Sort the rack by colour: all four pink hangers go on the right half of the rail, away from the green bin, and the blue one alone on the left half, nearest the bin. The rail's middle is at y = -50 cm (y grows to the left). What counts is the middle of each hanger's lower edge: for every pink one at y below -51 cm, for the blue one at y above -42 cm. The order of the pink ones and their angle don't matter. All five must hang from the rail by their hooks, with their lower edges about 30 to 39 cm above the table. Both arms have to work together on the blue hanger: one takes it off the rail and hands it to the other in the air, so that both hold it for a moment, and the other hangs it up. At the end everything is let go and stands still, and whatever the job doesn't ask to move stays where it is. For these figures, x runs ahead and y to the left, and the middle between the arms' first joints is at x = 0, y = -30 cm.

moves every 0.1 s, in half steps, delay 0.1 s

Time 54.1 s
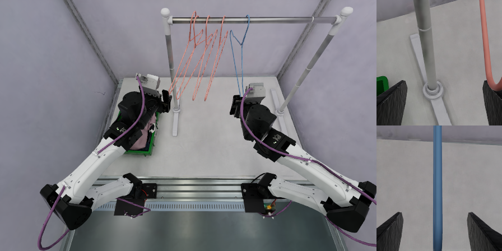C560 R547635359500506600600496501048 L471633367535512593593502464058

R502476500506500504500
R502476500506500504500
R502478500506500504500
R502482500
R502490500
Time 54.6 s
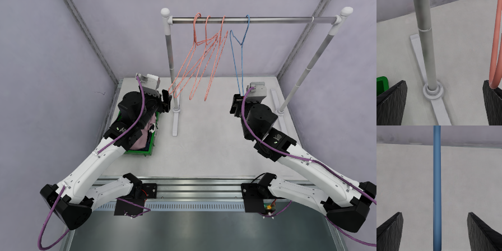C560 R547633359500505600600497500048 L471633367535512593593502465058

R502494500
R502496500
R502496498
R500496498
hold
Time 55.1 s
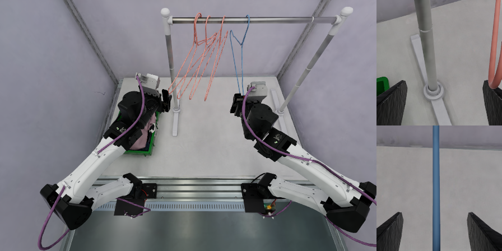C560 R547632360500504600600498500048 L471632367535511593594502465058

R500496498
R500496498
R500496498
hold
hold
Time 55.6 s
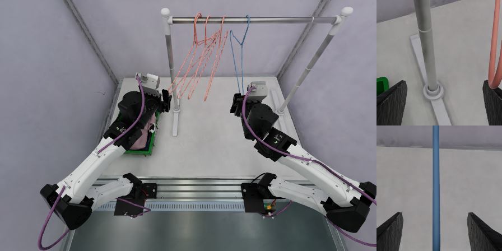C560 R547632360500504600600498500048 L471632367535512593593502465058

hold
hold
hold
hold
hold
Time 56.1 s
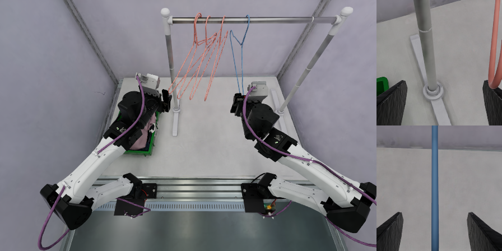C560 R548632360500504600600498500048 L471632367535512593593502464058

hold
hold
hold
hold
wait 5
L493500479500500500520
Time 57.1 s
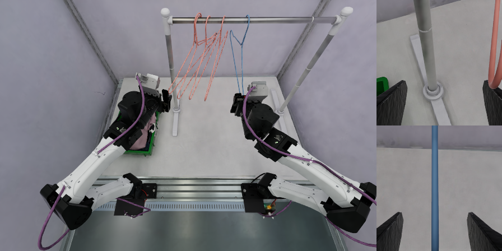C560 R548632360500504600600498500048 L471632367535512593593502464058

L487500461500500500520
L494502443500506500514
L501508432496512502500
L526528444490518505500
L543552461483522509500
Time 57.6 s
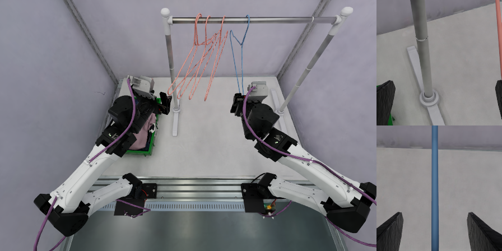C560 R548632360500504600600498500048 L470625360539504592592500461077

L557562488479522513500
L564556506481522511500
L547548509483516509500
L539532517489510507500
L531518518494506504500
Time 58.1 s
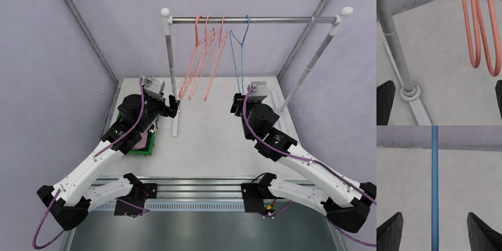C560 R548632360500504600600498500048 L479631360548512587588501452077

L527502520
L523500518
L519500515
L515498513
L515496513
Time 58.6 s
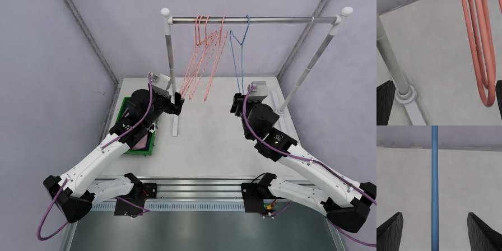C560 R548632360500504600600498500048 L483633364549515586587502451077

L513498515
L513500513
L513500513
L509502511
L506502504
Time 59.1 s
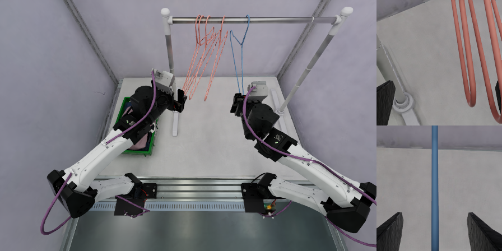C560 R548632360500504600600498500048 L486632367549514586587501450077

hold
hold
hold
hold
hold
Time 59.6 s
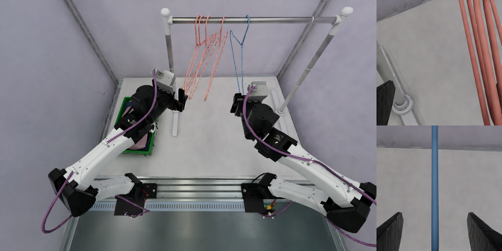C560 R548632360500504600600498500048 L486632368550514586586501450077

hold
hold
hold
hold
hold
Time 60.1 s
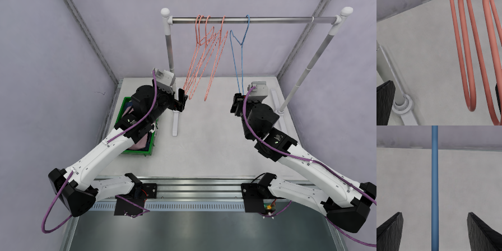C560 R548632360500504600600498500048 L486632368550514586586501450077

hold
hold
hold
hold
hold
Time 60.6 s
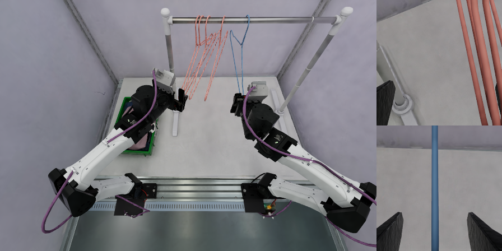C560 R548632360500504600600498500048 L486632368550514586586501450077

hold
hold
hold
hold
hold
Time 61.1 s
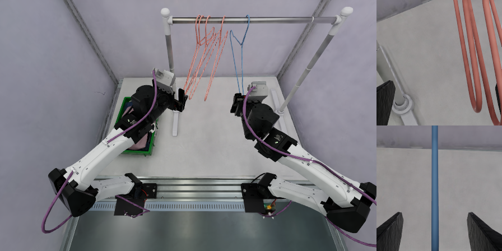C560 R548632360500504600600498500048 L486632368550514586586501450077

hold
hold
hold
hold
hold
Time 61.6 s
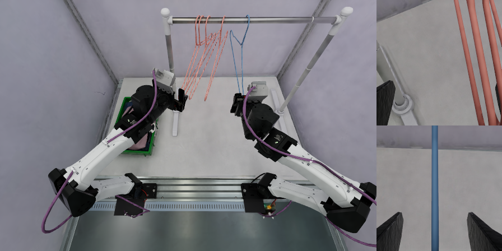C560 R548632360500504600600498500048 L486632368550514586586501450077

hold
hold
hold
hold
hold
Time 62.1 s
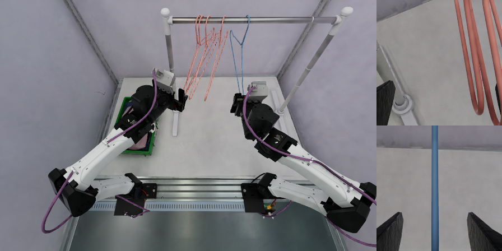C560 R548632360500504600600498500048 L486632368550514586586501450077

hold
hold
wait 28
R500500500500500500460 L500500502500500500460
R500500500500500500460 L500500500500500500460
R500500500500500500464 L500500500500500500460
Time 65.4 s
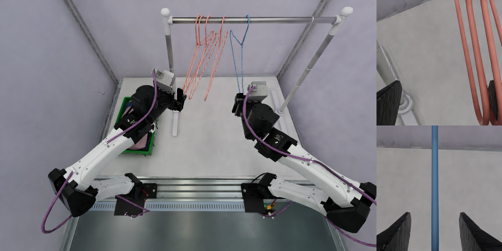C560 R548632360500504600600498500022 L486632368550514586586501450053

R500500500500500500492 L500500500500500500460
L500500500500500500465
L500500500500500500484
L500500502500500500494
L500500502500500500494
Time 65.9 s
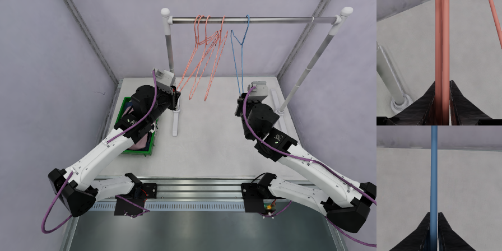C560 R548632360500504600600498500004 L486632368550514586586501449007

L500500502500500500494
R500474496
R501448492
R504426474
R505420458
R505444456
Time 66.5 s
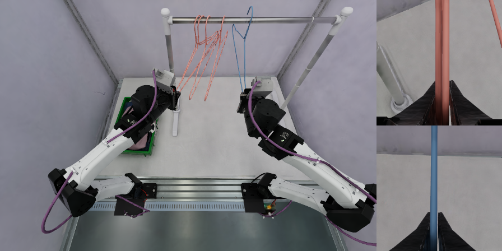C560 R548623358499502600600499501004 L486632368550514585586501449006

R516474439496504496497
R527494426496506496497
R532502412496508496497
R533502434498510498497
R533536460496514498497
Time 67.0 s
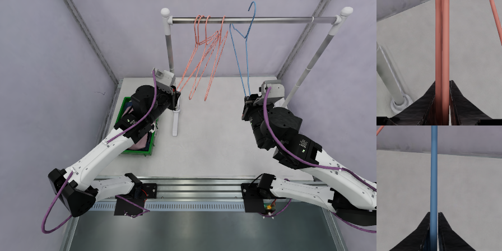C560 R547616344493502600600499507004 L486632368550514585586501449006

R529572480494514496497
R519588485492510495497
R506602500492506495497
R499594514494504500497
R498602526496504502497
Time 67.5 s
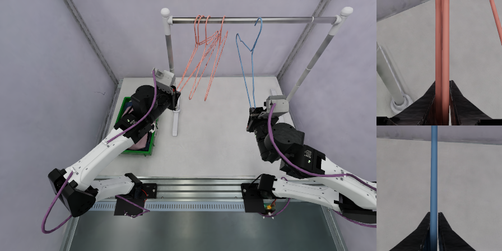C560 R552625339497504600600497503004 L486632368550514585586501449006

R494576524
R490570523499498508497
R486568525499496510497
R488588531497496510497
R490570523497496508497
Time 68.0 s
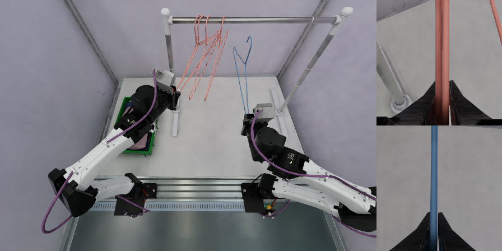C560 R552642343499508600600494501004 L486632368550514585586501449006

R486568523499494510497 L516500497500496500494
R486568525501494512497 L532500494500492500494
R488586529499496512497 L545500491500490500494
R490568523499496510497 L537500492500490498494
R486562523501496512497 L539500493500488498494
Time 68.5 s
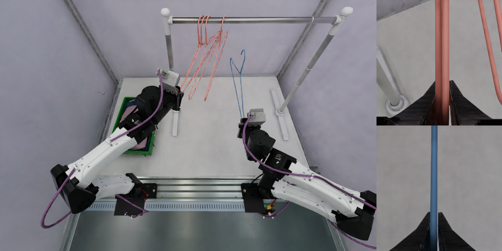C560 R553657348498511599600494502004 L491633367548514587587501451006

R486566527503496512497 L547500491500484500494
R490586531501496510497 L565500486500484500494
R492570524499498508497 L549498489500486500494
R490560523503496512497 L543498493502486500494
R490556525505496514497 L543498493502488500494
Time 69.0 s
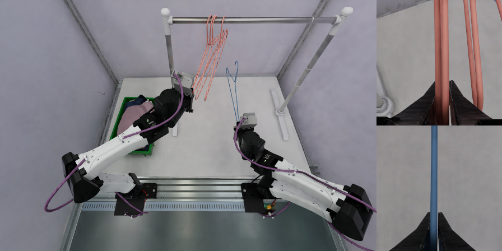C560 R552672352497516599600492504004 L501633365542514590590501457006

R494570530505498514497 L559498490502488500494
R496558522503498512497 L547498491500492498494
R485554517505496514497 L549496491500492498494
R479548515509494517497 L553496490500492500494
R477550516509496517497 L559496490502492500494
